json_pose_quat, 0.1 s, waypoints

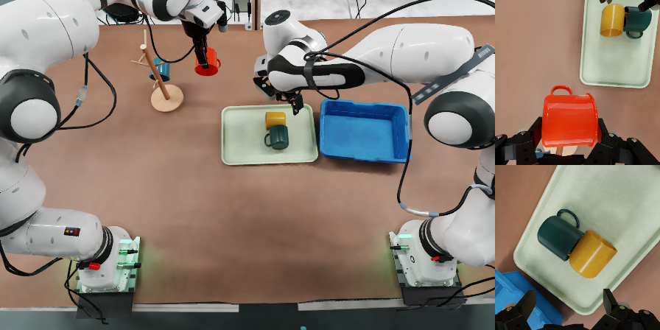R 463 -99 132, -15 -17 -97, 79 57 -22, 89. L 567 179 274, -4 -6 -100, -100 -7 5, 71. Camera -116 36 1043, 37 1 -93, -2 -100 -2
{"right": {"position": [0.463, -0.099, 0.132], "rotation": [0.029, -0.451, -0.885, 0.108], "gripper": 0.089}, "left": {"position": [0.567, 0.179, 0.274], "rotation": [0.035, 0.731, -0.682, 0.004], "gripper": 0.071}}

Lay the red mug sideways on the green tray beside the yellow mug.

{"right": {"position": [0.457, -0.113, 0.135], "rotation": [0.007, -0.531, -0.841, 0.107]}, "left": {"position": [0.535, 0.167, 0.268], "rotation": [0.041, 0.725, -0.687, 0.010], "gripper": 0.031}}
